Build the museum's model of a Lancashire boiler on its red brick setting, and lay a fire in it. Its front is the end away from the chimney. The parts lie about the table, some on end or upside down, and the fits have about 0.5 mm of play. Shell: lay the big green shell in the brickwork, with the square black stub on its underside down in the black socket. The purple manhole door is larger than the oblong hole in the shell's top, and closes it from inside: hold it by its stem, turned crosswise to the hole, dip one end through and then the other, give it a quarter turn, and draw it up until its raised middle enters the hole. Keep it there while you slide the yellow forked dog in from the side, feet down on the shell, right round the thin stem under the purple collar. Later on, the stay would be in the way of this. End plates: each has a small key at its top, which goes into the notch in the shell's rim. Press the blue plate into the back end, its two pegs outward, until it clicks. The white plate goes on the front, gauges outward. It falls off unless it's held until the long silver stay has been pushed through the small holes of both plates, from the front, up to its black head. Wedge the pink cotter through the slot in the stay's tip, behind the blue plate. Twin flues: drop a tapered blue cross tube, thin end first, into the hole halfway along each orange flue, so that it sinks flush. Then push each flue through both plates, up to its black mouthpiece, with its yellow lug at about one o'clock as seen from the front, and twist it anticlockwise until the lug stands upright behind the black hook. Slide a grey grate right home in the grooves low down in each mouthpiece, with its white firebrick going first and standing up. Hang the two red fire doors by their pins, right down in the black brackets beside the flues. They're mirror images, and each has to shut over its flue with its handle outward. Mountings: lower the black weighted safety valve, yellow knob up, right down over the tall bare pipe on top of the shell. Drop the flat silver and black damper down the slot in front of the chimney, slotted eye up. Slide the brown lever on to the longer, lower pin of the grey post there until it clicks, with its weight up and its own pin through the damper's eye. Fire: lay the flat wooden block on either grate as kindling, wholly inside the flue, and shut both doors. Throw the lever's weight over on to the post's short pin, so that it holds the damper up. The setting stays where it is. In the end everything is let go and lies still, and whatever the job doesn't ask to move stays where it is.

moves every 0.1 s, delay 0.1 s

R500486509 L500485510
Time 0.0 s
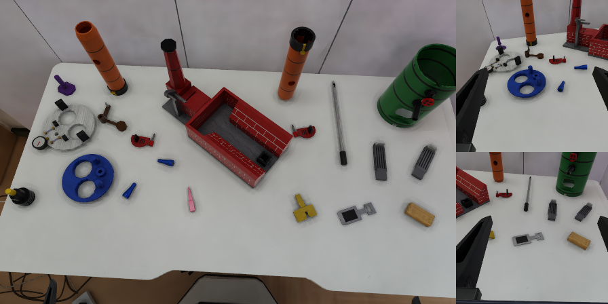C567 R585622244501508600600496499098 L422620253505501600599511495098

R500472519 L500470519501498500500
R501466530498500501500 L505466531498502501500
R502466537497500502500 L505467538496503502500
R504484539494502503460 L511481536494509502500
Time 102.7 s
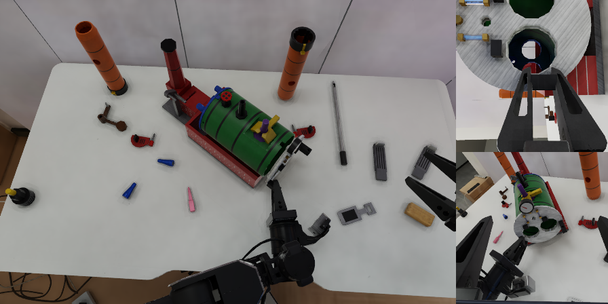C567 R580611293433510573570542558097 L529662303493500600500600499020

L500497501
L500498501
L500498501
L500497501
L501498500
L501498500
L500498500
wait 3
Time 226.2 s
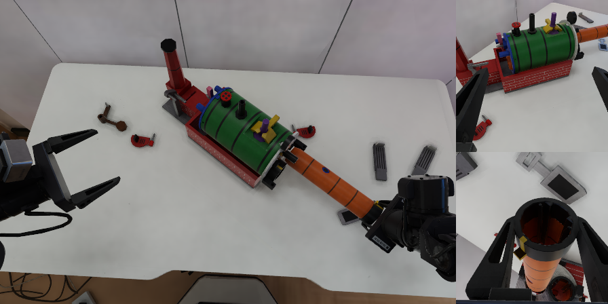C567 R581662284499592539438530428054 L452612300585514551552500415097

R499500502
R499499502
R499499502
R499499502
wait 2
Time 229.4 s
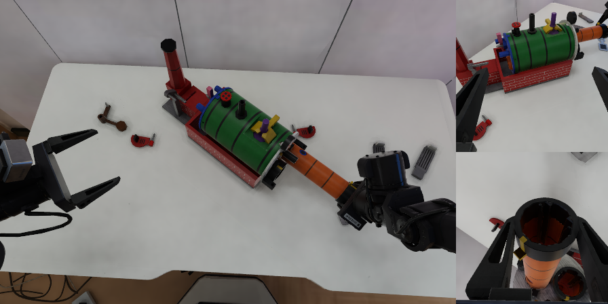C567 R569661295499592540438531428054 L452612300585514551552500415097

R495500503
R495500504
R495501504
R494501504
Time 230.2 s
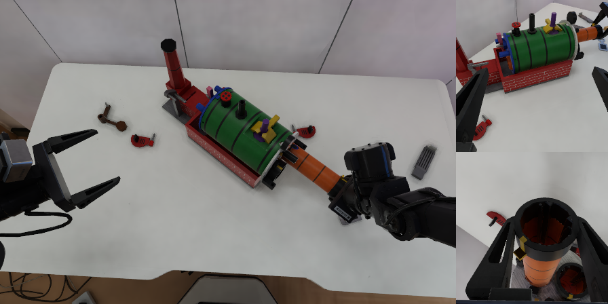C567 R565661299499592540438531428054 L452612300585514551552500415097

R494501504
R495500504
R495500504
R495500504
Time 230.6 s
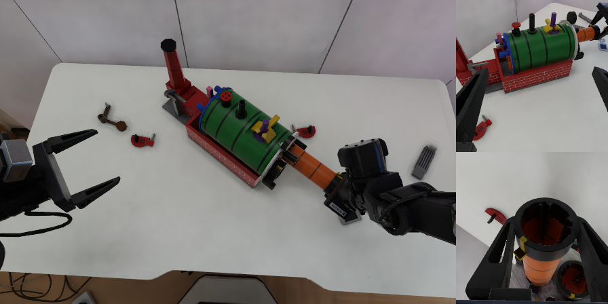C567 R563661301499592540438531428054 L452612300585514551552500415097

R495500503
R495500503
R495501503
R495501504
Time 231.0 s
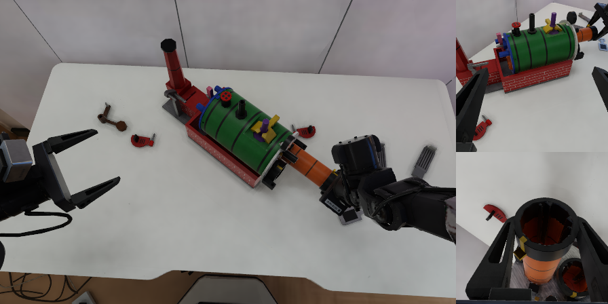C567 R561661302499592540438531428054 L452612300585514551552500415097

R495500504
R494500504
R494500504
R496500503
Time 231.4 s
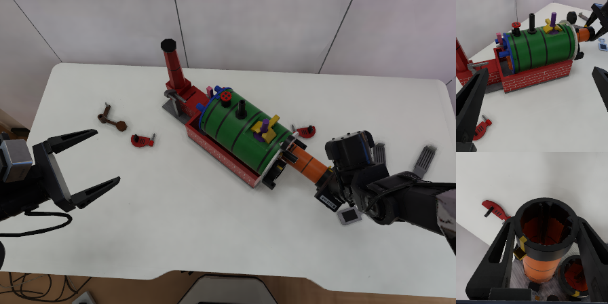C567 R559661304499592540438531428054 L452612300585514551552500415097

R496500503
R495501504
R494501504
R494500504
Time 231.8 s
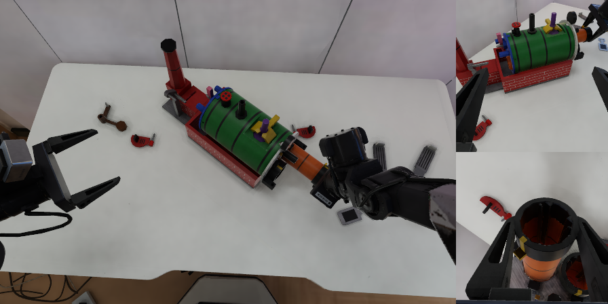C567 R557661306499592540438531428054 L452612300585514551552500415097

R495500504
R495500504
R496500503
R495500503
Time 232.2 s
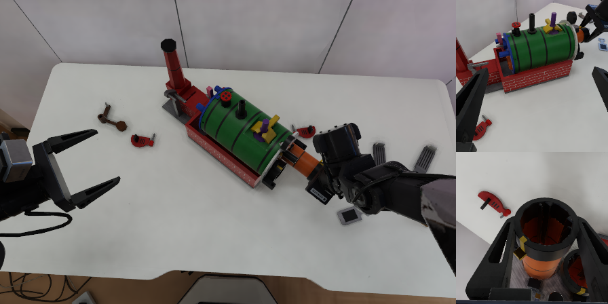C567 R554661308499592540438531428054 L452612300585514551552500415097

R495500504
R495501504
R495501504
R495500504
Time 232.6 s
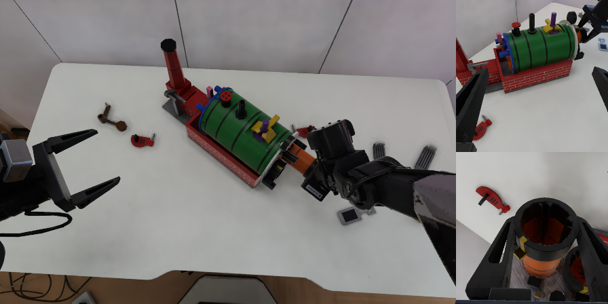C567 R553661310499592540438531428054 L452612300585514551552500415097

R494500504
R495500503
R496501503
R496501503
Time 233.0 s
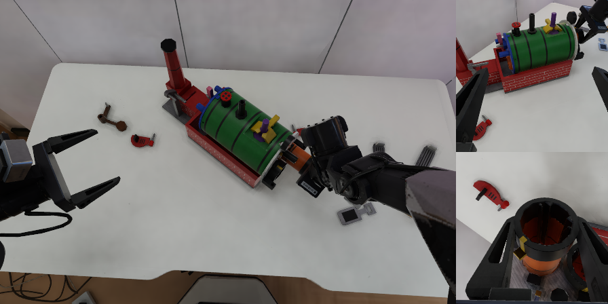C567 R550661312499592540438531428054 L452612300585514551552500415097

R495500504
R494500504
R494500504
R494500504
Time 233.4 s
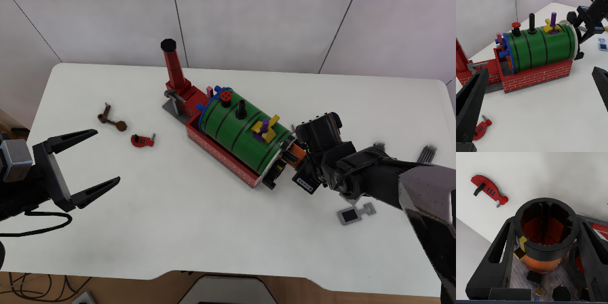C567 R548661313499592540438531428054 L452612300585514551552500415097

R496501503
R496500503
R495500503
R494500504
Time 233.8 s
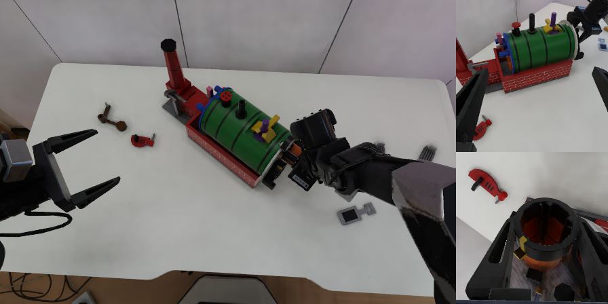C567 R546661315499592540438531428054 L452612300585514551552500415097

R494501504
R495500504
R495500504
R495501503
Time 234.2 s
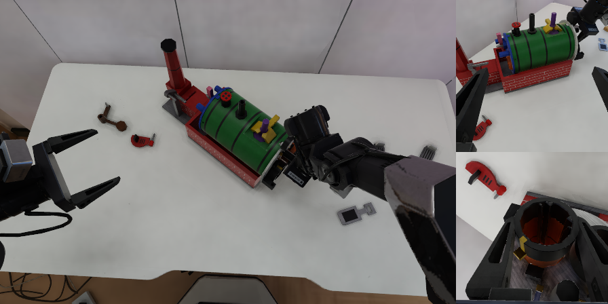C567 R544661317499592540438531428054 L452612300585514551552500415097

R497501502
hold
hold
hold
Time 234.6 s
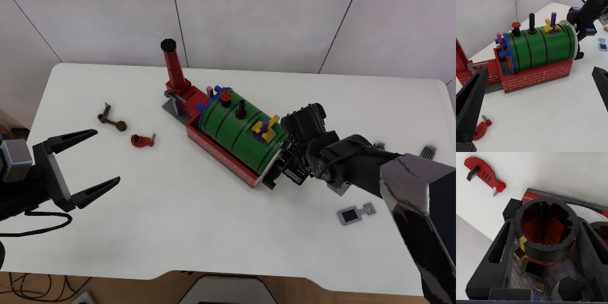C567 R543661318499592540438531428054 L452612300585514551552500415097

hold
R501500499500500499514
R501500499500500499508
R501500499500500500506
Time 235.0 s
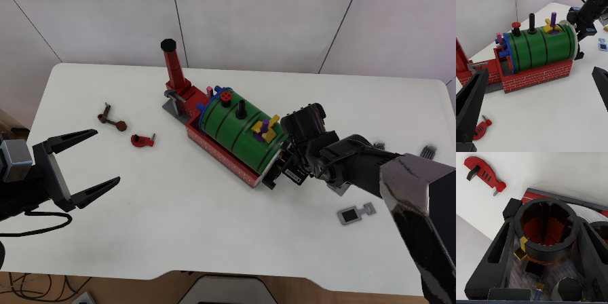C567 R543661318499592540438531428059 L452612300585514551552500415097

hold
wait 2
R504500497
R508500495
R511500492
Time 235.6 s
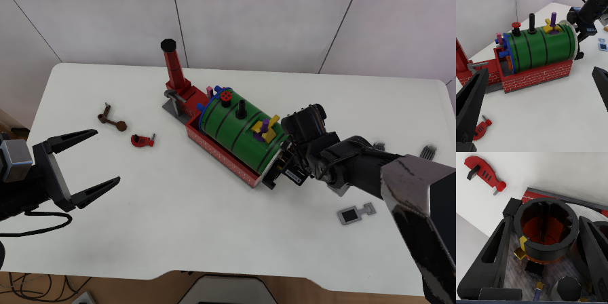C567 R543661318499591541438531428062 L452612300585514551552500415097

R512501491
R509501495501499506460
R505501498503498512460
R505501500504498515465
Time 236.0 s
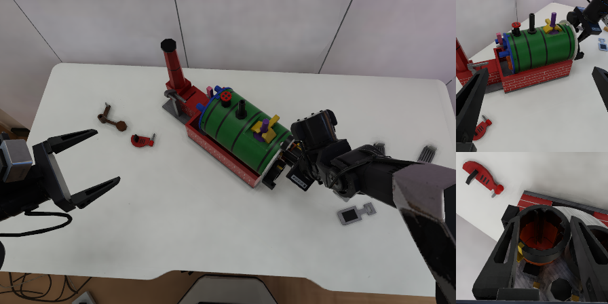C567 R545661315492590542437528428038 L452612300585514551552500415097

R505502499504498515484
R506503499504499514494
R505503498504498514500
R504503498504498515500
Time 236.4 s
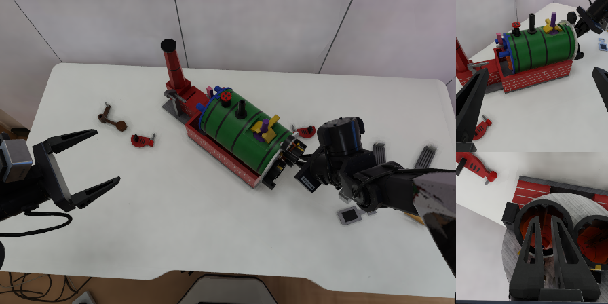C567 R544661316473584547434520427013 L452612300585514551552500415097

R505504499504499515500
R506505499504499514500
R505506498504499514500
R505507498503499515500
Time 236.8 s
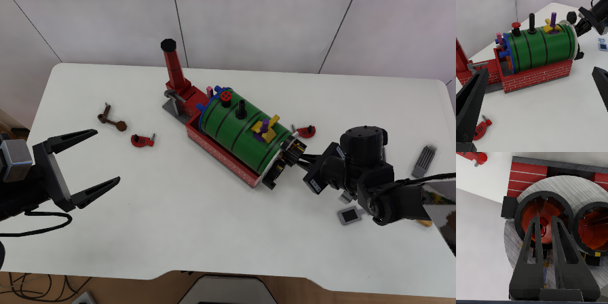C567 R544660316451569553434511425013 L452612300585514551552500415097

R504507498503498515500
R503507500501500508500
R500507501
R496503503
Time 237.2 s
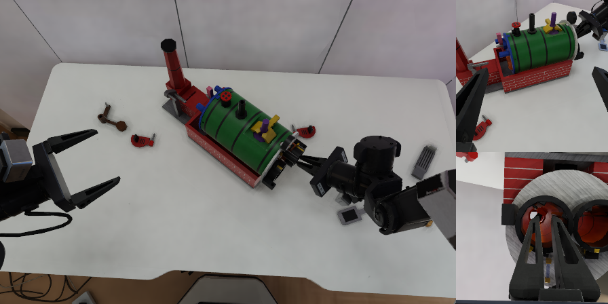C567 R545661316440558555435503424013 L452612300585514551552500415097

R496502504
R495502504
R495503504
R496503502
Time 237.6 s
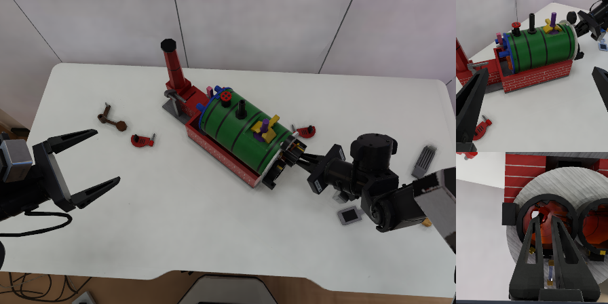C567 R543661318440557556434504425013 L452612300585514551552500415097

R498503500499500499524
R500504500499500499524
R500502500499499500514
R499502500499499500514
